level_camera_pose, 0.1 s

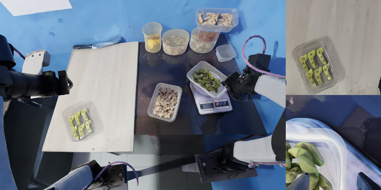R 322 640 344, -2 89 46, 62 37 -69, 44. L -324 384 240, -6 88 47, 99 1 11, 90. Camera 703, -10 89 45, 99 11 0
R580660336498589546562537431044 L419596310494588547599501511090

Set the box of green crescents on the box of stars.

R580663334498590543562535430045
